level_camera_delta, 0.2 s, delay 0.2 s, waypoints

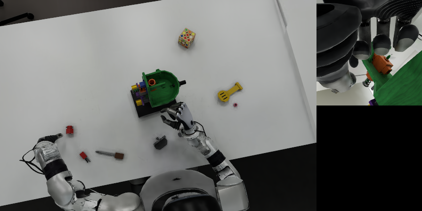R 12 707 143, -97 12 20, -3 80 -60, 16, tips -7 -84 130, -9 -113 131, 2 -77 89, 16 -82 84, 33 -86 75. L -404 831 77, 38 75 54, -86 51 -10, 33, tips -6 74 134, -8 120 133, 3 80 84, 18 83 80, 32 84 73. Camera 864, 0 97 24, 100 0 0

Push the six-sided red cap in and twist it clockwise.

R500500500500500500502t500499499i500502499r500500500 L527502509500500500505t500501500i500499500r500500500
